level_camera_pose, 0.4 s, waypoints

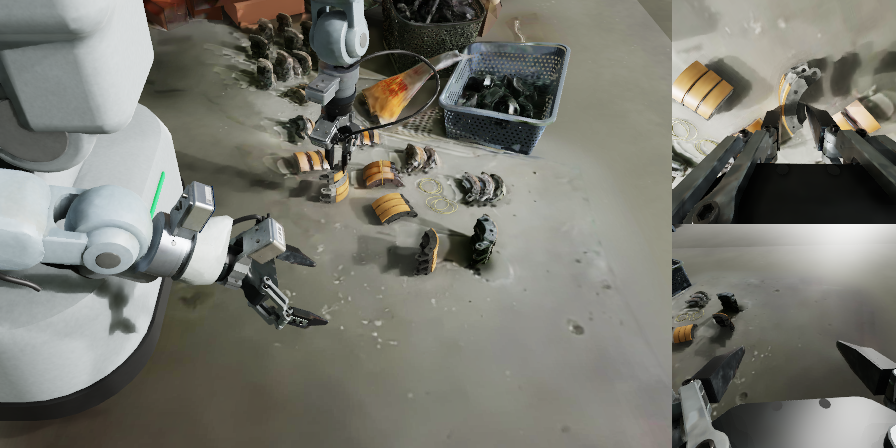R -20 669 559, 81 57 14, 17 1 -99, 101. L 4 835 1038, 0 100 0, -88 0 48, 27. Camera 906, 0 69 72, 100 0 0
R495667390581557514517501401101 L501709509500600500412500548027

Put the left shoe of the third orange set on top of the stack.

L502712509500600500412500547004
